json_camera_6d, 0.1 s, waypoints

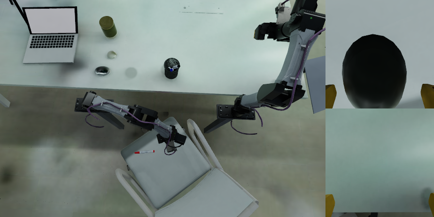R 472 -324 826, 1 -21 98, 100 5 0, 93. L 32 198 1277, -4 24 97, -97 24 -10, 85. Camera 1028, 0 -26 -97
{"right": {"position": [0.472, -0.324, 0.826], "rotation": [0.049, -0.976, -0.214, 0.999, 0.051, -0.002], "gripper": 0.093}, "left": {"position": [0.032, 0.198, 1.277], "rotation": [0.254, 0.940, -0.228, -0.967, 0.237, -0.097], "gripper": 0.085}}

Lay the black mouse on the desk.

{"right": {"position": [0.472, -0.324, 0.826], "rotation": [0.049, -0.976, -0.214, 0.999, 0.051, -0.002], "gripper": 0.093}, "left": {"position": [0.038, 0.201, 1.278], "rotation": [0.253, 0.936, -0.246, -0.967, 0.243, -0.073], "gripper": 0.084}}
